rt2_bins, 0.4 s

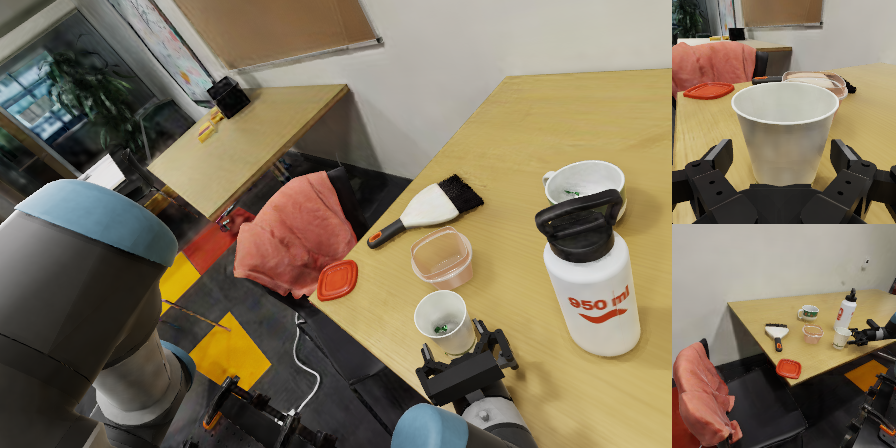R 440 -321 68, 70 67 -23, 69 -72 0, 85. Camera 199 -628 655, 45 69 -56, 47 -72 -51

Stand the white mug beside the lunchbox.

0 121 117 170 121 138 124 1
